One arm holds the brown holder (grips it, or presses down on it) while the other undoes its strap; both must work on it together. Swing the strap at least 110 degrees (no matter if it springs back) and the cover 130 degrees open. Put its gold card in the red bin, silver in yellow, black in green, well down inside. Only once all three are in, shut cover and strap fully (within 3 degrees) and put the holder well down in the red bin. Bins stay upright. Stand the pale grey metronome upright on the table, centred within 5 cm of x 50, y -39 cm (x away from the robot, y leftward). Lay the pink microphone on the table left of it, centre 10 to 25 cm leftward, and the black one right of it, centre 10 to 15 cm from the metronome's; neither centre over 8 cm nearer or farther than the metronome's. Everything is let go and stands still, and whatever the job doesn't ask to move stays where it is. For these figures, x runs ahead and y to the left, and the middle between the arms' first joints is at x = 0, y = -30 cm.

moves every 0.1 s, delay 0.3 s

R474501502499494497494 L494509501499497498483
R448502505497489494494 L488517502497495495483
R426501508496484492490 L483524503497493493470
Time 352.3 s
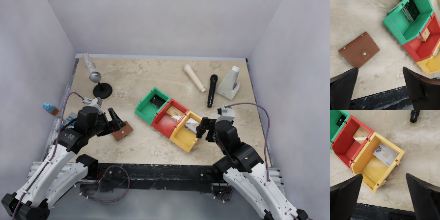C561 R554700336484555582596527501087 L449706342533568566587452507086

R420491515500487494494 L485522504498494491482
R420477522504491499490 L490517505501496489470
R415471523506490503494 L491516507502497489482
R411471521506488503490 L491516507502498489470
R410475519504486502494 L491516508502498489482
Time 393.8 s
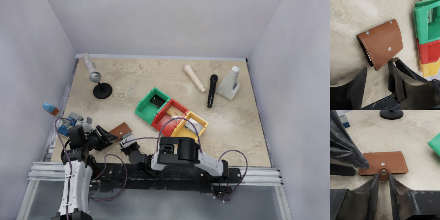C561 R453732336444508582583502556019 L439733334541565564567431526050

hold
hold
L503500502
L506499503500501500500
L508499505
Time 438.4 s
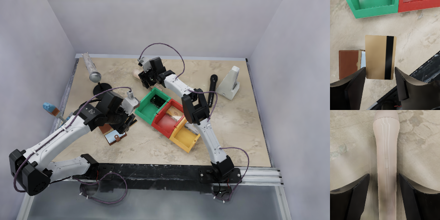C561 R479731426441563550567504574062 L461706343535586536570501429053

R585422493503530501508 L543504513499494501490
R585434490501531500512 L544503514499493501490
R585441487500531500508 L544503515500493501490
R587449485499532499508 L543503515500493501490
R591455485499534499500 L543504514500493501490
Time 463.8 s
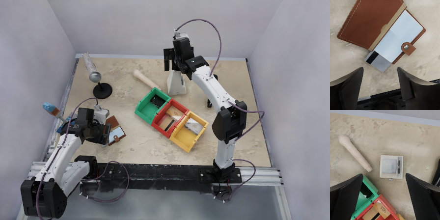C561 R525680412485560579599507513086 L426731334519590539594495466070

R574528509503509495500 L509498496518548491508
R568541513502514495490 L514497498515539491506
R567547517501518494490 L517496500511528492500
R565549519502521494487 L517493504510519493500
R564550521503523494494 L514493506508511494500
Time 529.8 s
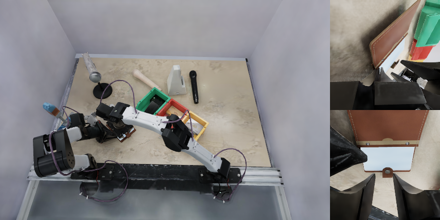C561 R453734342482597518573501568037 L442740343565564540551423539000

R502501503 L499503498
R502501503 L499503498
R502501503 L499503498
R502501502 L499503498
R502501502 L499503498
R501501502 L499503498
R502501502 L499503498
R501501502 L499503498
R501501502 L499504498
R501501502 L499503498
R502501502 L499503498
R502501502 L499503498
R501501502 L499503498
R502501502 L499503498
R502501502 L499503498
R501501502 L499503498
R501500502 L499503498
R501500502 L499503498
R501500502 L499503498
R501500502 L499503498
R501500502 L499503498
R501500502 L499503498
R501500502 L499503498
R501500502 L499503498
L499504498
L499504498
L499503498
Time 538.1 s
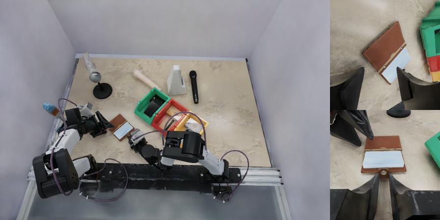C561 R460733338430509571572502570019 L431735351543571556576439520061

L494493510505500502500
L494493510505500501500
L494493509505500501500
L494493509505500501500
L494493509504499501500
L494493508504499501500
L494493508504500501500
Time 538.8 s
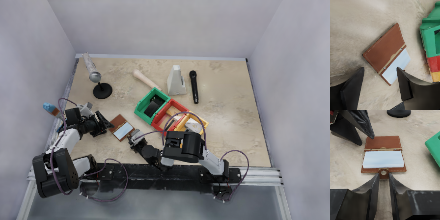C561 R460733338430509571572502570019 L431735351543571556577439520061

L494493508504499501500
L494493508504499501500
L494493508504499501500
L494493509504499501500
L494493509504499501500
L494493508504500501500
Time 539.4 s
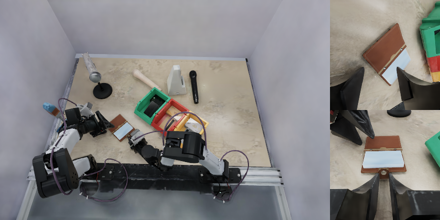C561 R460733337430509571572502570019 L431735351543571556577439520061

L495493508504500501500
L495493508504500501500
L496493508504500501500
L496493508504500501500
L496493508504500501500
L496493508504500501500
L496493508504500501500
R500501500 L496494508504500501500
R499503500 L496495508504499500500
R499505500 L498496508503499500500
R500507500 L500497507
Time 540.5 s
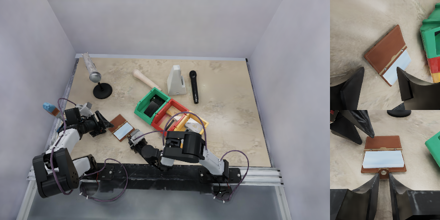C561 R460733337430509571572502570019 L430735352541571557577439520062

R500507500 L504498509
R499507500 L507498509
R500507501 L508498509
R500507500 L510498508
R500507500 L511499508
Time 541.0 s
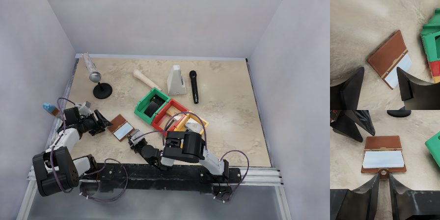C561 R460733337430509571572502570019 L429735355539570560578440520062

R500507501 L511499507
R500507500 L510499506
R499507500 L508499503
R499507500 L507499501
R498507499 L507499500
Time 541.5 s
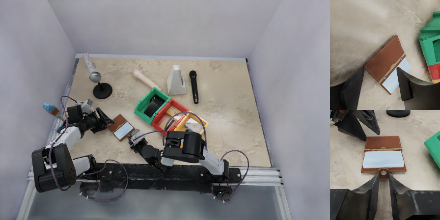C561 R461733338431509572573502569019 L430735358539570560578441519062

R498507499 L507499500
R498507499 L507499499
R498507499 L507499499
R498507499 L507499499
R498507499 L507499499
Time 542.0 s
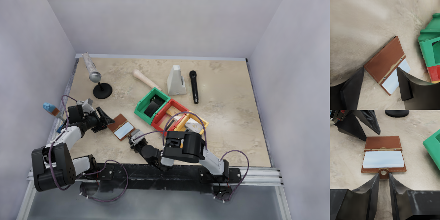C561 R461733338432509573573502568019 L431735358538570560578441520062

R498506499 L507499499
R498506499 L507499499499501497500
R498506499 L506499499499501497500
R498506499 L506499499499502497500
R498506499 L506499499499502497500
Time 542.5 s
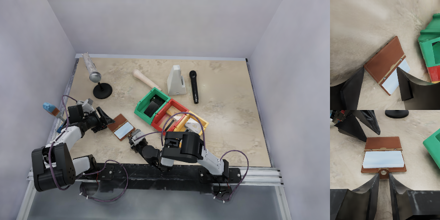C561 R461733338432507573573503568019 L431735358538570560578441520062

R498505499 L506499498499502497500
R498506498 L507499498
R498505498 L507499498
R498505498 L507499498
R498505498 L506499498
R498505498 L506499498
R498505498 L506499498
R498505498 L506496498
R499505498 L506492498
R499504498 L507488498
R499504498 L508484499
R500504498 L509480500
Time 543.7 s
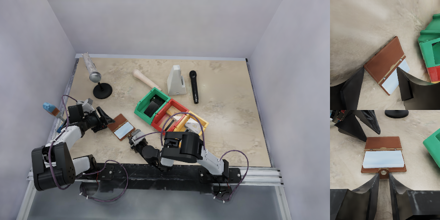C561 R460733338432507573573503568019 L431735358538570560578441520062

R499504498 L510478500
R500504498 L513476499502501497500
R500504498 L517474498502501497500
R500504498 L522472496502501496500
R499504498 L526471492502501495500
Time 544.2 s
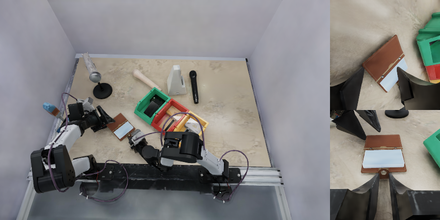C561 R460733338432507573573503568019 L431732358537572559579442521062

R500505498 L519478491500499496500
R500505499 L512486491499498498500
R501505499 L507491493498497499500
R501505499 L505493493499497500500
R501505499 L504492494500497500500
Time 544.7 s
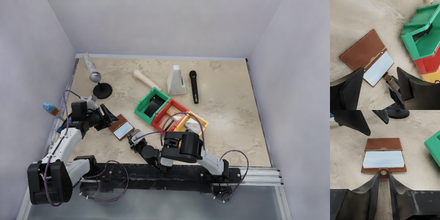C561 R460733338431507572573503569019 L440724356542569559578439516063

R502505499 L504491495
R502505499 L502493496
R502504499 L501496497
R502504499 L499497498
R502505499 L498497499
